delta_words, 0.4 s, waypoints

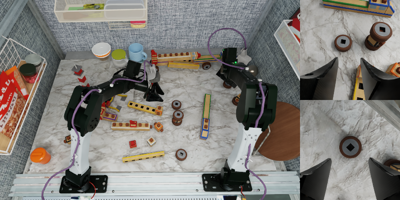R 414 788 626, 54 70 47, 64 2 -76, 70. L 42 757 503, 94 30 -14, -12 -9 -99, 40. Camera 859, -2 84 54, 100 2 0

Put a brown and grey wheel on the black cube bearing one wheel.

R right 7 down 13 away 5 tipnear 1 ccw 1 open 1 L right 0 tipaway 0
